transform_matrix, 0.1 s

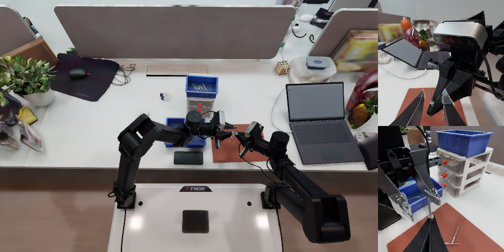R 257 -164 137, 61 75 -25, 77 -64 -1, 2. L 256 -149 169, -1 -100 -3, -100 1 2, 21. Camera -155 44 937, 49 0 -87, 0 -100 0
right matrix: 0.169 0.772 0.613 0.257 0.185 -0.635 0.750 -0.164 0.968 -0.013 -0.250 0.137; gripper: 0.002
left matrix: 0.024 -1.000 -0.011 0.256 -0.025 0.010 -1.000 -0.149 0.999 0.024 -0.025 0.169; gripper: 0.021

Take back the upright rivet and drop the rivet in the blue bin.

right matrix: 0.179 0.767 0.616 0.260 0.190 -0.641 0.744 -0.162 0.965 -0.016 -0.261 0.144; gripper: 0.000
left matrix: 0.019 -1.000 -0.006 0.259 -0.022 0.005 -1.000 -0.094 1.000 0.019 -0.022 0.169
